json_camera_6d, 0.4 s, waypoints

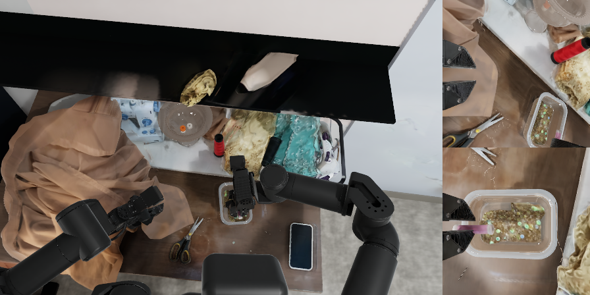R 64 221 1222, -2 46 89, 100 -7 6, 13. L -204 179 1147, 33 -5 94, 56 81 -15, 19. Camera 1281, 2 -46 -89
{"right": {"position": [0.064, 0.221, 1.222], "rotation": [-0.094, -0.883, 0.460, 0.995, -0.073, 0.065], "gripper": 0.013}, "left": {"position": [-0.204, 0.179, 1.147], "rotation": [0.760, -0.578, -0.298, 0.560, 0.815, -0.150], "gripper": 0.019}}

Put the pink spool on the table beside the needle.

{"right": {"position": [0.100, 0.270, 1.207], "rotation": [-0.131, -0.880, 0.458, 0.991, -0.104, 0.083], "gripper": 0.000}, "left": {"position": [-0.204, 0.179, 1.147], "rotation": [0.760, -0.578, -0.298, 0.560, 0.814, -0.151], "gripper": 0.018}}
